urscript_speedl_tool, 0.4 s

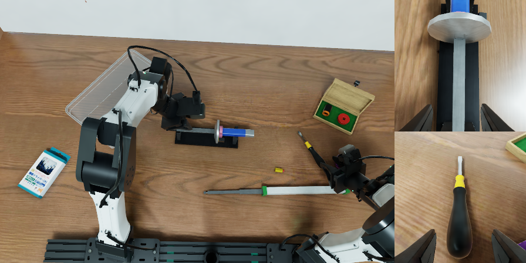R 426 883 288, -35 57 74, 90 -1 43, 45. L -12 827 398, 56 83 -4, -6 0 -100, 39. Camera 933, 1 91 41, 100 -2 0

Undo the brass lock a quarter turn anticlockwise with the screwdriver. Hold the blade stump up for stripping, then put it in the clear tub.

speedl(in_tool([-0.006, 0.001, 0.015, -0.02, 0.00, 0.01]), a=5) # right
rq_move(129) # right
speedl(in_tool([-0.009, -0.002, 0.014, 0.00, 0.00, 0.00]), a=5) # left
rq_move(143) # left
